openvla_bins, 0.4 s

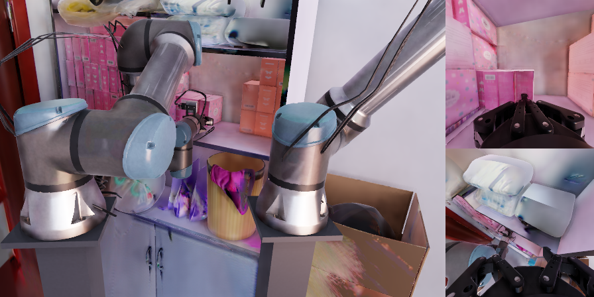R 62 -398 868, -11 62 78, 99 4 11, 88. L -83 -129 1294, 20 -28 94, 98 12 -17, 0. Camera 373, 5 -94 -35

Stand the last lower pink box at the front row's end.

128 128 128 128 128 128 255 134 129 125 128 128 128 0
